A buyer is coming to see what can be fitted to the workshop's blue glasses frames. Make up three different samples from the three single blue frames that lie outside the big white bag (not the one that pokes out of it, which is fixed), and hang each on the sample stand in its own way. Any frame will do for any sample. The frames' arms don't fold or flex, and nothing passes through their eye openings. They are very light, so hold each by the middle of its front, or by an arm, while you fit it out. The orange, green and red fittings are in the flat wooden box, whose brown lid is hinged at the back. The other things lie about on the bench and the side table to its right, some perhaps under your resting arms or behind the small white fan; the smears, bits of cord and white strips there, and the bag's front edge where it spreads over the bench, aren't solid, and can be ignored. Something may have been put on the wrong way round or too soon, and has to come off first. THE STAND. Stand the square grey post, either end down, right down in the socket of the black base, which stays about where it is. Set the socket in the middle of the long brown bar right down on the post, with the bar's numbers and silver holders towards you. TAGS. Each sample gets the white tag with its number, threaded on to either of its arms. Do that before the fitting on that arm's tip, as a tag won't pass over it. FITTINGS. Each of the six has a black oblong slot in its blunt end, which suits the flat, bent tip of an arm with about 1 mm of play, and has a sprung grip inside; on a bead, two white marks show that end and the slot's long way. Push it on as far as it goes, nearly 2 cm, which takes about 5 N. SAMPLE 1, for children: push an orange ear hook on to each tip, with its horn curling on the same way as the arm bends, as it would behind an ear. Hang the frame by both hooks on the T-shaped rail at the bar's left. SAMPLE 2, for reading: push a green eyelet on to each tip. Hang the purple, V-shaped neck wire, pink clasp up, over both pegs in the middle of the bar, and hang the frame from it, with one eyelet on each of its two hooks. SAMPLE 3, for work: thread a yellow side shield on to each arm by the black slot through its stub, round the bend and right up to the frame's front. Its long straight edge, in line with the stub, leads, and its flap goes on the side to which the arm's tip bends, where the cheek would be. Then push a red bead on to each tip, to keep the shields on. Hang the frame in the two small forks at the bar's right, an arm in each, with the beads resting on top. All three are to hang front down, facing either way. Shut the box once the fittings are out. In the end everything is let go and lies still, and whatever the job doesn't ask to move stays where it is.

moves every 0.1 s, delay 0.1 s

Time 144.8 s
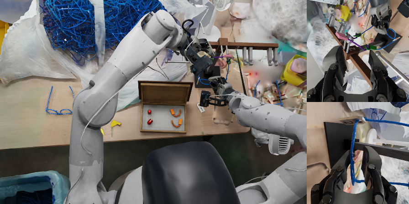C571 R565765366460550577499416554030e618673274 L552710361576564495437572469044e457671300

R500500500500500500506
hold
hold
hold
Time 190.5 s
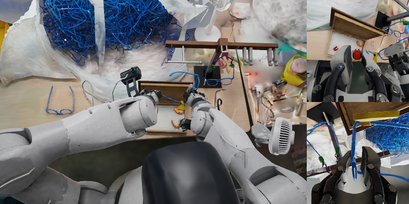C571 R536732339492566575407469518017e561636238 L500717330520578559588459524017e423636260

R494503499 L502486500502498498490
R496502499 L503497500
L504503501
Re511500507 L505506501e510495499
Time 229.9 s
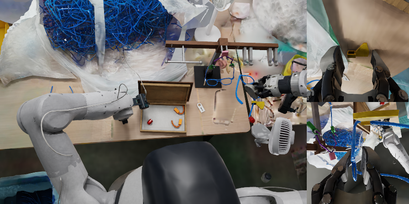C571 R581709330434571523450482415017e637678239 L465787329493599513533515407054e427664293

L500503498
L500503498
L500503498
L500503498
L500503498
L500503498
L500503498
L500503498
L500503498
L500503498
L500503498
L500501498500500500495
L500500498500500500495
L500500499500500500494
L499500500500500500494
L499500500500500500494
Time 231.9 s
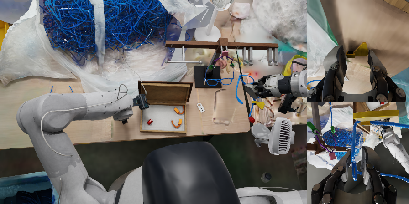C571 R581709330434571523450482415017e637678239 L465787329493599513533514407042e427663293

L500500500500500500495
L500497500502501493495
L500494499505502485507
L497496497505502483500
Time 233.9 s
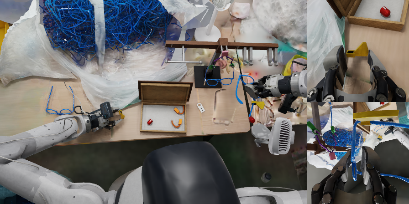C571 R581709330434571523450482415017e637678239 L464780327586538535532514406041e388691267

L498506498504503484500
L498507498502501492500
L499507498
L501502499
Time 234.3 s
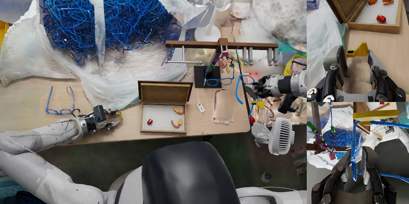C571 R581709330434571523450482415017e637678239 L463781327592521533531513406041e390697273

hold
hold
L501501500500500500515
L501501500500500500515
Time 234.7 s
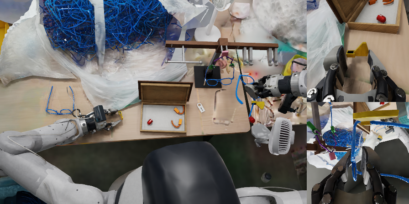C571 R581709330434571523450482415017e637678239 L463781327592521534531513406041e390698273

L501500500500500500510
hold
hold
hold
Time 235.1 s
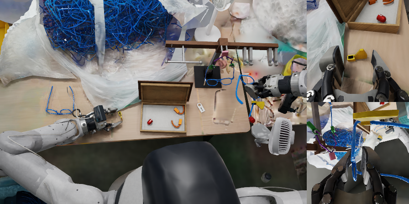C571 R581709330434571523450482415017e637678239 L463781327592521534531513406055e390697272

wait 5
L500477500
L500454499
L500461498506507501500
L500481494511513504500
L498497493511514506500e500500499
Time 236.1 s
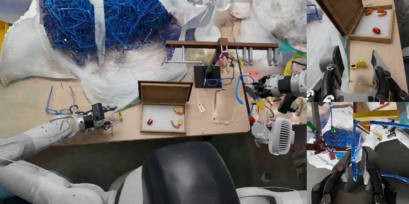C571 R581709330434571523450482415017e637678239 L464769325594522528524518405055e387692266

L499498493511514506500e500501501
L498499495510514505500
L498500495510514505500
L499499497511515506500
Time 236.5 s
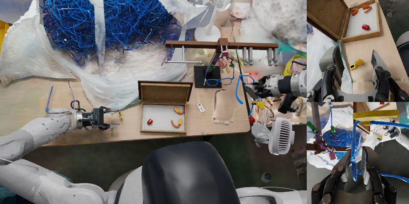C571 R581709330434571523450482415017e637678239 L464769320596527510501534406055e388691267

L499499496510515506500
L499498498511515505500
L499498498511515505500
L499499499510515505500
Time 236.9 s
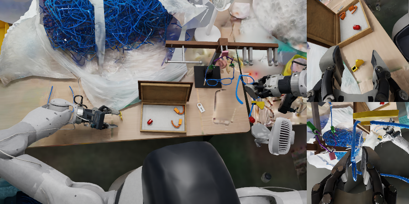C571 R581709330434571523450482415017e637678239 L463769318594534493477546414055e390689272

L500499499510515504500e506499508
L500499499510515505500e505500508
L500499498510515504500
L500499498509516504500
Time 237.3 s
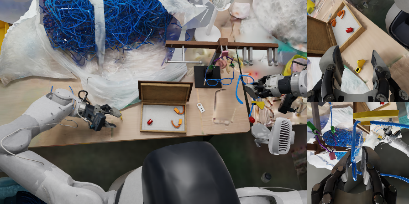C571 R581709330434571523450482415017e637678239 L463770317589542480458554427055e393688275

L499499500509516505500
L499498501510516505500
L499498501510516504500
L500498501509516504500
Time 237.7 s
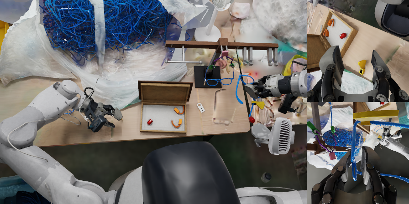C571 R581709330434571523450482415017e637678239 L462770315577552464437560450055e398685281

L500499501509516505500
L500499502509517505500
L500498502508517504500
L499498502508516505500
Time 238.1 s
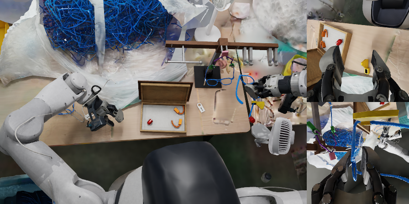C571 R581709330434571523450482415017e637678239 L462770314564562454424560475055e403682285

L499499503508516505500
L500498503508517505500
L500499503508517505500
L500498503507517505500
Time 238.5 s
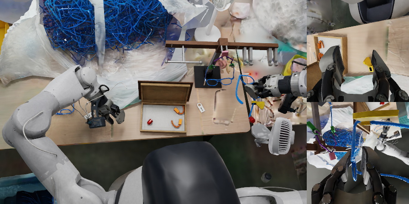C571 R581709330434571523450482415017e637678239 L462771315546571448417555501055e409679289

L500498503507517506500
L500498505507517506500
L500498504507517505500
L500499504507517506500
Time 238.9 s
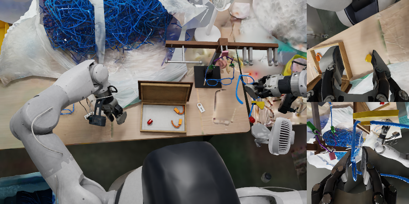C571 R581709330434571523450482415017e637678239 L461771316527580446416547527055e416675293

L500498505506517506500
L500498505506517506500e526484506
L499499505507517507500e527483505
L497499506507517508500
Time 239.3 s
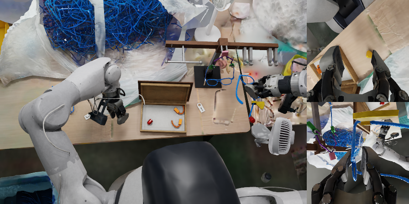C571 R581709330434571523450482415017e637678239 L461771317510585448422539549055e423672295

L499498506505517507500
L500498506505517508500
L500498507506517508500e529485501
L500498507506517508500e531484499
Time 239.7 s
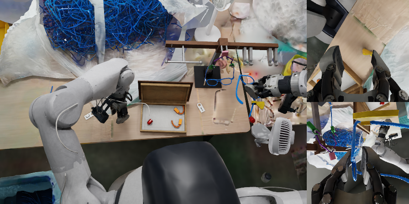C571 R581709330434571523450482415017e637678239 L461771320485589457435524572055e434667297

L497498508506516509500
L498499508505515508500
L499498508505514508500
L500498506504510505500e522491497
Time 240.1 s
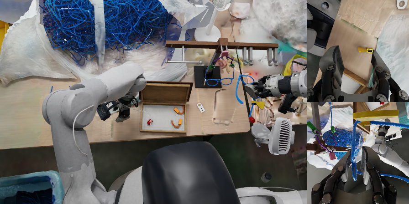C571 R581709330434571523450482415017e637678239 L460771323466589470451511587055e444663297

L501498506503509504500e522492496
L496498508503509507500
L498498508504510507500
L499499505503507504500
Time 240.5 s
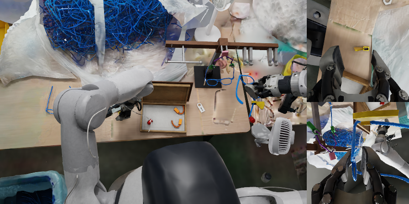C571 R581709330434571523450482415017e637678239 L460770326455587479464504593055e452661296

L500499502
L499498502e505497498
L499498502e505497498
L498498502
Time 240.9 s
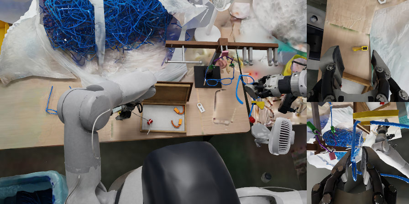C571 R581709330434571523450482415017e637678239 L460770326453586482468502595055e454660295

L499499501
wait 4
L500512502500498500500
L500522503
L499526502500498500500
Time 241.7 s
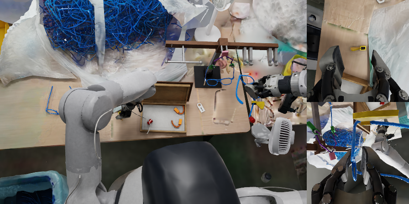C571 R581709330434571523450482415017e637678239 L460771327453587483467501594055e455661296

L500521502
L500515501499498500500
L500513500
L499512500
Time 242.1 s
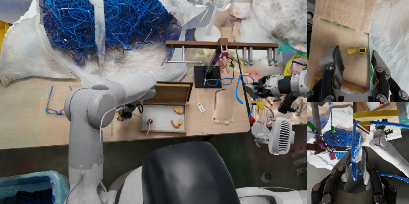C571 R581709330434571523450482415017e637678239 L460780328454587481465501593055e456667299

L499510500
L499509500
L499508500
L499507499
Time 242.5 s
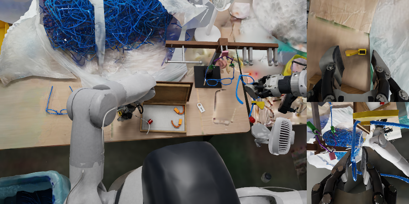C571 R581709330434571523450482415017e637678239 L460783328454587481464502593055e457669300

L500507500
L500507500
L500505500
L499503499
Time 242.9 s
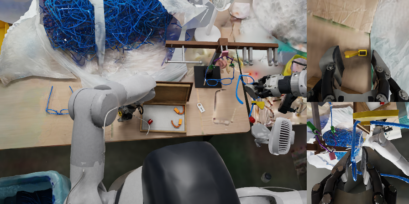C571 R581709330434571523450482415017e637678239 L460785328454587481464502593055e457671301

hold
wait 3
L500501500500500501495
L500501500500500500495
L500500500500500500494
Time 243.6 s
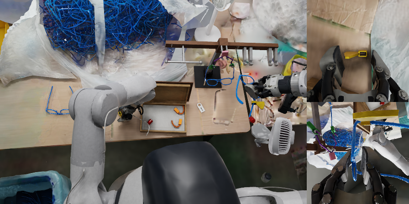C571 R581709330434571523450482415017e637678239 L460786328453586481464502593054e457672301

L500500500500500500494
L500500500500500500494
L500500500500500500494
L499500500500500500494
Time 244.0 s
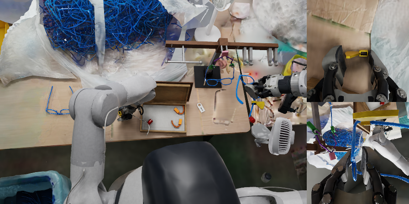C571 R581709330434571523450482415017e637678239 L460786328454586481464501593046e458672301

L499500500500500500494
L500500500500500500494
L500500500500500500495
L500500500500500500495
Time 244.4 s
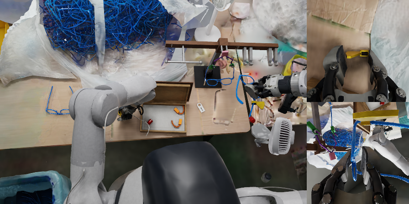C571 R581709330434571523450482415017e637678239 L460786328453586481465501593042e458672301

L500500500500500500507
hold
hold
hold
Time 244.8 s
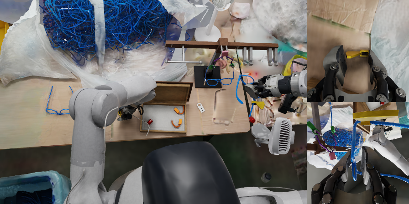C571 R581709330434571523450482415017e637678239 L460786328453586481465501593042e457671300

L500485500
L500470500
L501461503
L501474503
L504475501502495498500
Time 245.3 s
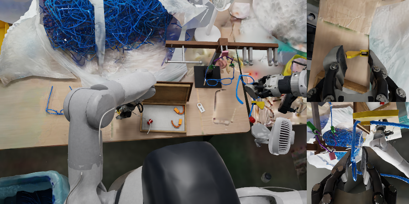C571 R581709330434571523450482415017e637678239 L460776328453586481464502593042e456665298

L507468499502490497500
L506472503503492497500
L508477503504490496500
L511475499504484496500e499482488
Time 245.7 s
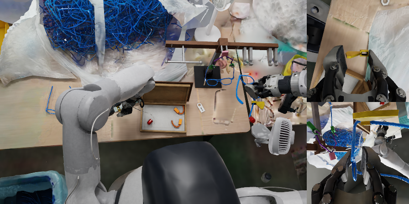C571 R581709330434571523450482415017e637678239 L462766327459588477454501589042e453658294

L512472501505483495500e500480486
L509472503506483496500
L510472501505482495500
L510472501505483495500
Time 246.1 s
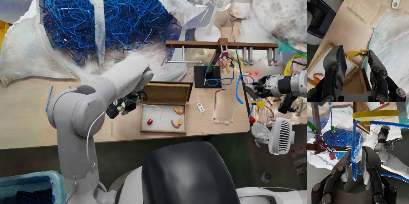C571 R581709330434571523450482415017e637678239 L467758326469592474435500576042e452653290

L511473501505483495500
L512473500505483495500
L512472500505483495500e495483483
L512472500505483495500e496483482
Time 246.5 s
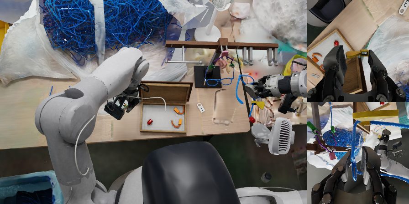C571 R581709330434571523450482415017e637678239 L472746326485595474416502554042e447646284

R486505499497503500490 L508476501504485496500
R472510498493507501490 L507479500503487496500
R466513496492507500490 L507481500503488496500
R466514495492508500490 L507481500504489496500
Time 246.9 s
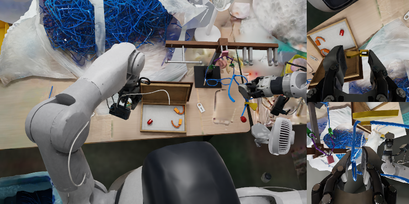C571 R574711330435572524444476420017e636676240 L476737325496597476406505535042e445641279

R465514495492508501490 L507481500504489497500
R466514495492507501490 L507481500503488497500
R466514495492507500490 L508481500503488496500
R465513495492507500490 L507481500504488496500
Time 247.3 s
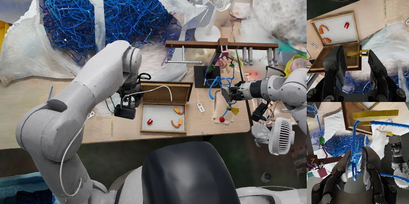C571 R560716329437574524435467432017e633671242 L479731325504598480402508518042e442638274

R466513495492507500490 L507481500504489497500
R466514495492508501490 L507481500503489497500
R465514495492508501490 L508481500503488496500
R466514495492507500490 L508481500504488496500
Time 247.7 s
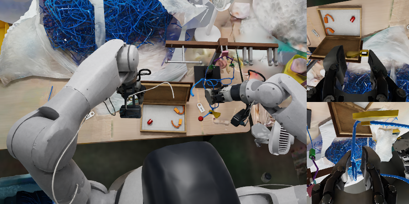C571 R546721328439575523428458445017e627665247 L482724324512598485401512501042e440635268

R466513495492507500490 L507481500504489497500
R466513495492507500490 L507481500503489497500
R466514495492507500490 L508481500503489496500
R466514495492508501490 L508481500504489496500
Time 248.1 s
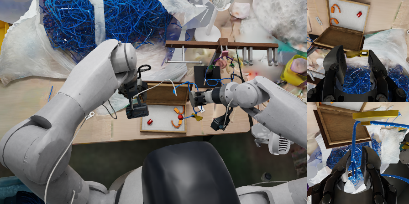C571 R534725327440577522423453457017e621660253 L485718324518598491402516486042e439633264

R465514495492508501490 L508481499504488496500
R466513495492507500490 L508481499503489496500
R466513495492507500490 L507480499503489497500
R466512497493507501490 L508480499504489497500
